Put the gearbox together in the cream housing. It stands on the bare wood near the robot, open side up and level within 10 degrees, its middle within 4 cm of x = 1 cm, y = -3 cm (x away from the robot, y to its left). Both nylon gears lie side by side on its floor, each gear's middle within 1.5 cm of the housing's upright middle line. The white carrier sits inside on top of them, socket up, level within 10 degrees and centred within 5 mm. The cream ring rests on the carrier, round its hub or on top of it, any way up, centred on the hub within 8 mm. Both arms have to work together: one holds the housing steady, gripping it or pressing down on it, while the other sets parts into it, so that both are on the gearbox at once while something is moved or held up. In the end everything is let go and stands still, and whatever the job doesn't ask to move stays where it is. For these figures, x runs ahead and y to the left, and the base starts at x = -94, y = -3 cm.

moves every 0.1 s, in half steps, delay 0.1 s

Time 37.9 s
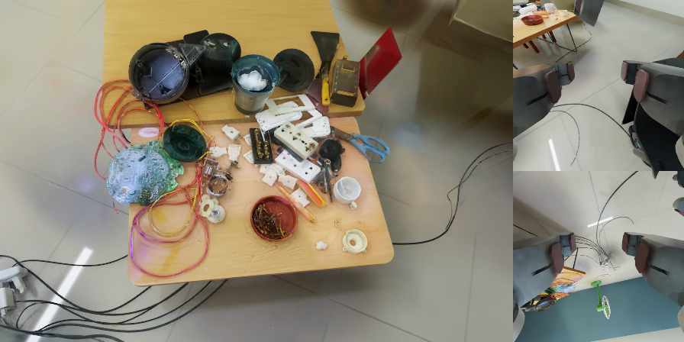C563 R521674209455587518438484423101e608606122 L494685177570555547555500417102e364590072 E500547

B519506500
B519506500
B519506500
B519507500
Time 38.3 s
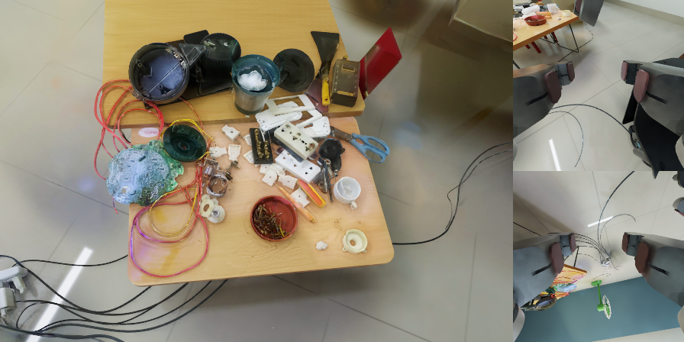C563 R520674214455587518438484423101e606606127 L492685182570555547555500417102e362590076 E500547

B518507500
B518507500
B518507500
B519507500
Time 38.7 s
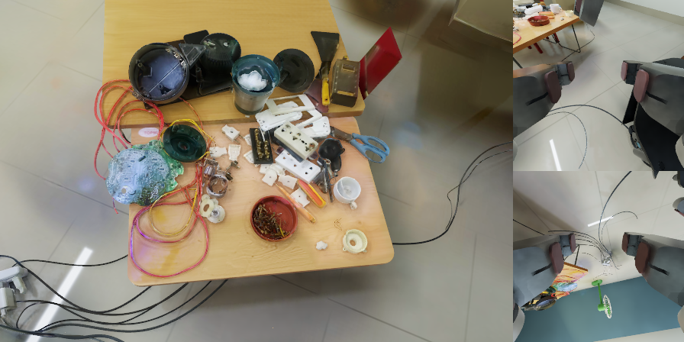C563 R518674218455587518438484423101e604606131 L490685186570555547555500417102e360590081 E500547

B519507500
B519507500
B519507500
B519507500
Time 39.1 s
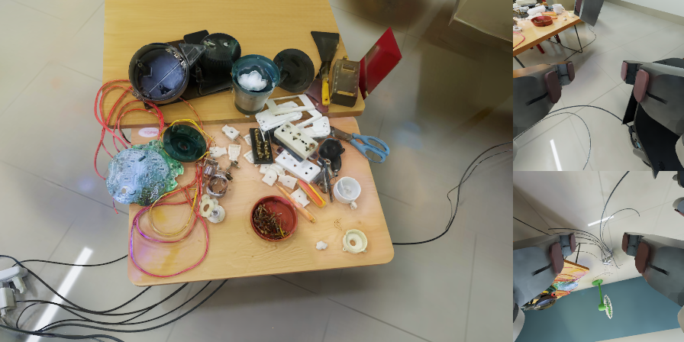C563 R516674223455587518438484423101e602606136 L488685191570555547555500417102e358590086 E500547

B519507500
B519507500
B519506500
B519506500
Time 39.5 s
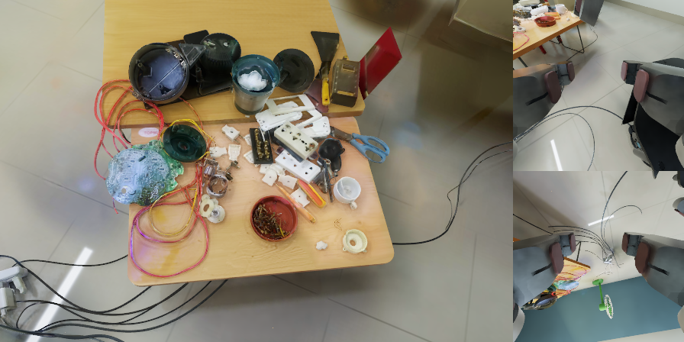C563 R514674228455587518438484423101e600606140 L486685196570555547555500417102e356590090 E500547

B519506500
B519507500
B519507500
B519507500
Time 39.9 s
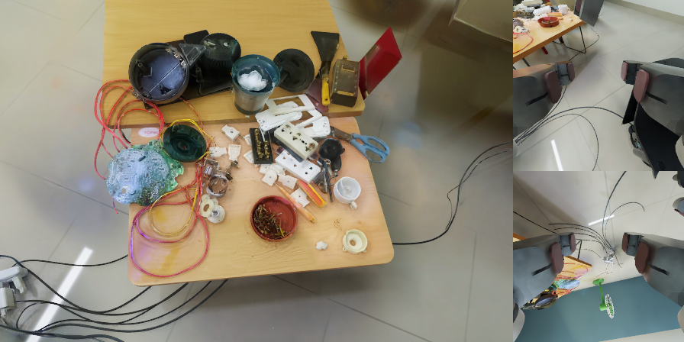C563 R512674232455587518438484423101e598606145 L484685200570555547555500417102e355590095 E500547

B519507500
B519507500
B519507500
B519507500
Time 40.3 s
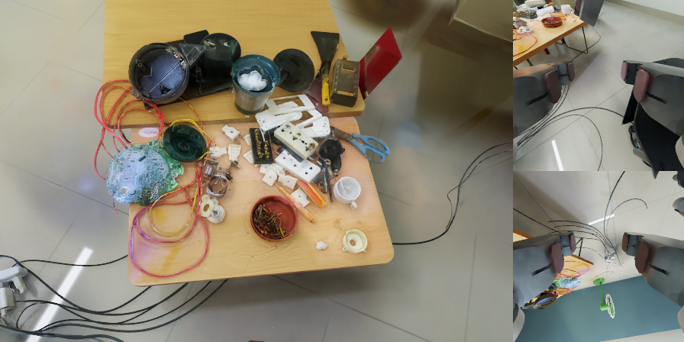C563 R510674237455587518438484423101e596606150 L482685205570555547555500417102e353590100 E500547

B519507500
B519507500
B519507500
B519506500
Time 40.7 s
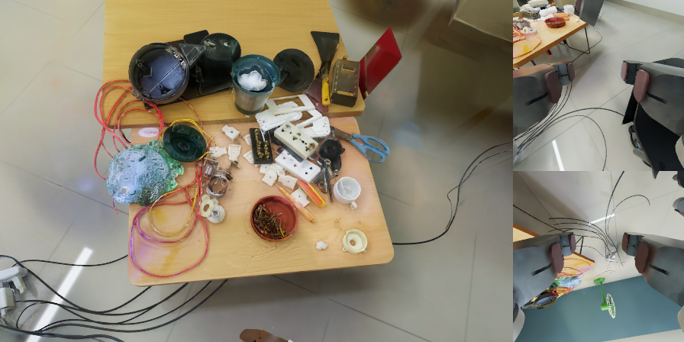C563 R508674242455587518438484423101e594606154 L480685210570555547555500417102e351590104 E500547

B519506500
B519506500
B518507500
B518507500
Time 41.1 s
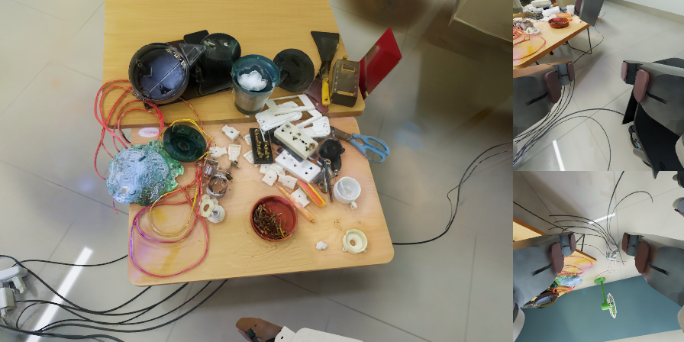C563 R506674246455587518438484423101e592606159 L479685214570555547555500417102e349590109 E500547

B518507500
B519507500
B519507500
B519507500
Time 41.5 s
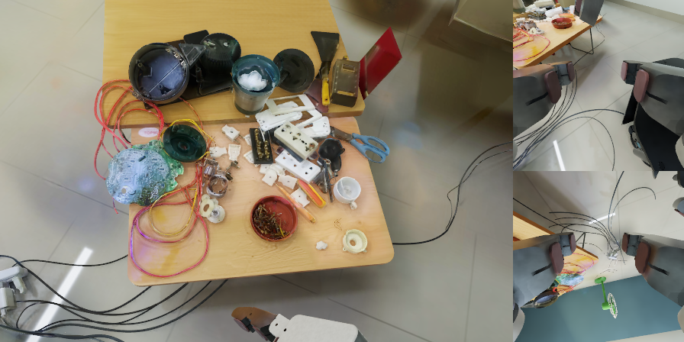C563 R504674251455587518438484423101e590606164 L477685219570555547555500417102e347590114 E500547

B519507500
B519507500
B519507500
B519506500
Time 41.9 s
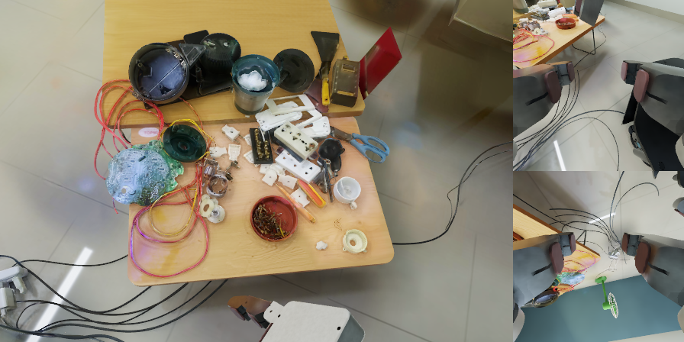C563 R502674255455587518438484423101e588606168 L474685224570555547555500417102e345590118 E500547

B519506500
B519506500
B519507500
B519507500
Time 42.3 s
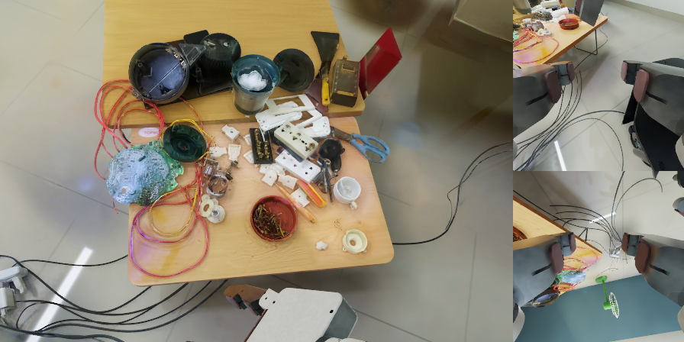C563 R500674260455587518438484423101e586606173 L473685228570555547555500417102e343590123 E500547

B519507500
B519507500
B519507500
B519507500
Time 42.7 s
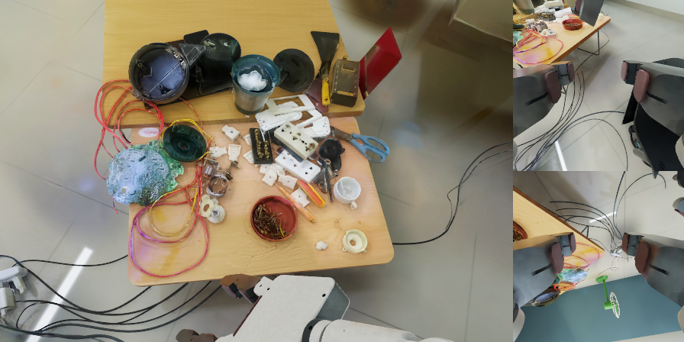C563 R498674265455587518438484423101e584606178 L471685233570555547555500417102e341590128 E500547

B519507500
B519507500
B519507500
B519507500
